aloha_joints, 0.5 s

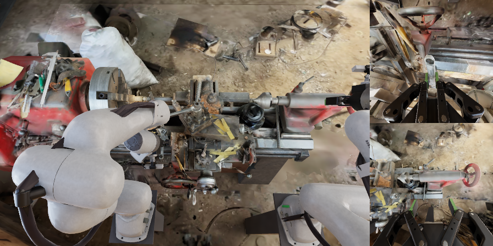R joints -3 -63 -6 -159 -3 126 -6, 353 -436 404, 51 -1 -86, 1 -100 2, 88. L joints -5 -17 -6 -162 153 195 10, 276 267 118, 32 -16 -93, -4 98 -18, 20. Camera -117 126 1129, 45 3 -89, 3 -100 -2
[-0.088, -0.290, -0.107, -2.827, 2.677, 3.403, 0.177, 0.23, -0.046, -1.106, -0.110, -2.779, -0.060, 2.195, -0.100, 1.00]

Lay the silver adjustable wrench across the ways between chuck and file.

[-0.339, -0.129, 0.366, -2.716, 2.527, 3.304, 0.577, 0.00, -0.046, -1.106, -0.110, -2.779, -0.060, 2.195, -0.100, 1.00]
